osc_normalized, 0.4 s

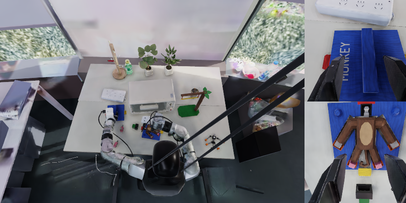R 282 67 82, -1 19 -98, 99 -15 -4, 45. L 390 361 56, 81 12 -57, 13 -99 -3, 45. Camera -84 47 1137, 47 3 -88, 5 -100 -1

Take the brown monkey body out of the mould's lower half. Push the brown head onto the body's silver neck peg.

[0.009, -0.002, -0.003, -0.014, -0.025, -0.009, -0.09, -0.176, -0.091, 0.193, -0.086, 0.099, 0.085, -0.40]
